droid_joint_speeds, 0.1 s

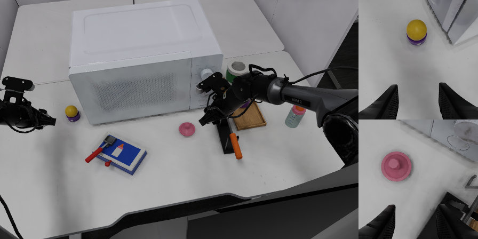R joints 20 92 -57 4 35 -12, 344 -164 122, 35 21 -91, 49 -87 -1, 41. L joints 12 99 -65 -30 40 59, 407 337 149, 48 -21 -85, -40 -92 0, 40. Camera -142 37 796, 58 -12 -80, -19 -98 0

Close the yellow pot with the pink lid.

[0.16, 0.11, -0.05, -0.12, -0.06, 0.27, 0.60, 0.00, 0.00, 0.00, 0.00, 0.00, 0.00, 0.60]
